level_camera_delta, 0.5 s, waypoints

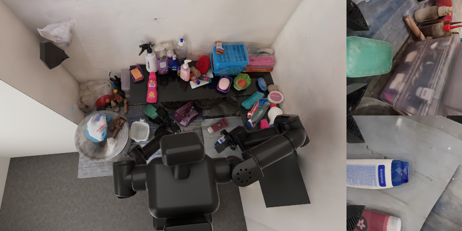R 354 1324 287, 4 98 18, -53 -14 84, 99. L -172 1338 503, -61 56 57, 68 -1 73, 89. Camera 1391, -2 94 34, 100 2 0

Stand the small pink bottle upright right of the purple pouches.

R500500500500500500499 L573443520496521477501
